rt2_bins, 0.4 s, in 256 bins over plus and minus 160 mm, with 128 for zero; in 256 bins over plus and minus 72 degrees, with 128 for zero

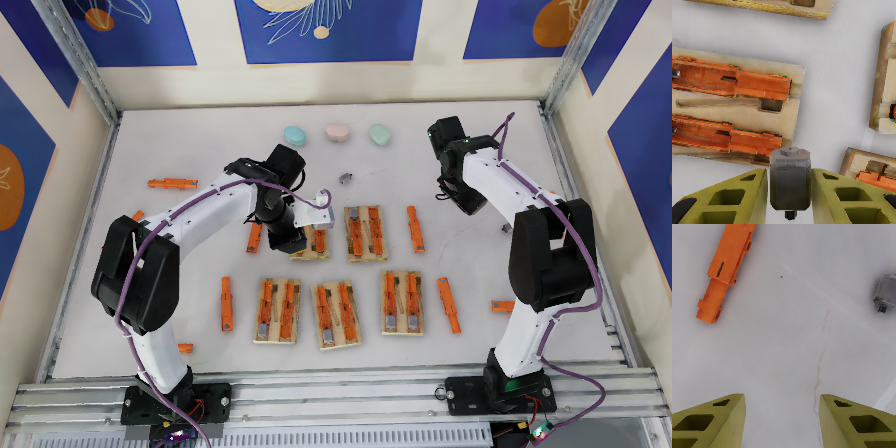R 392 -287 97, 29 -33 -90, -80 -60 -4, 36. L 303 76 89, 5 -28 -96, -98 -19 0, 19. Camera -178 -4 954, 51 0 -86, -3 -100 -2

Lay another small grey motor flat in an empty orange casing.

0 121 69 102 129 130 103 155 64 88 128 128 127 58 236
